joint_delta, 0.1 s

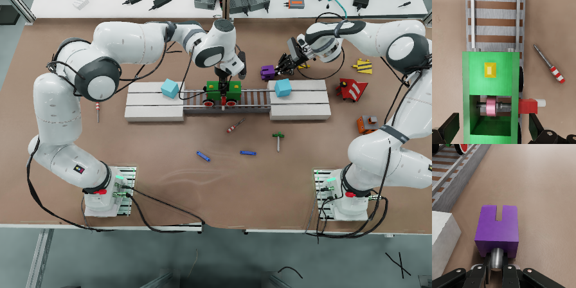R joints -24 53 38 -102 24 140 -118, 600 -273 22, -13 69 -71, 98 18 -1, 17. L joints -28 33 -25 -96 14 124 29, 422 9 148, -5 0 -100, -100 -2 5, 88. Camera -248 14 1157, 36 2 -93, 1 -100 -2

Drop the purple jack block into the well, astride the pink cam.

R500500500500500500500483 L493518506509508508497500
